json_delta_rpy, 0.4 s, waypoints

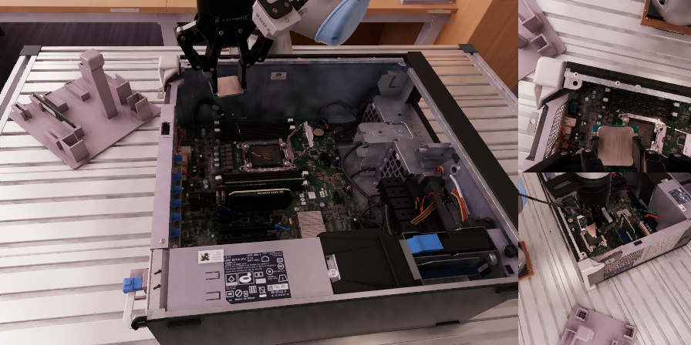R 311 -100 157, 0 1 -100, -18 98 1, 40. Camera 738 -127 483, -60 13 -79, 12 99 7

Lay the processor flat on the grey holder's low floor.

{"arm": {"position": {"x": -11.2, "y": -46.5, "z": 26.4}, "rotation": {"roll": 0.0, "pitch": 0.0, "yaw": 6.8}, "grip": 0.00}}
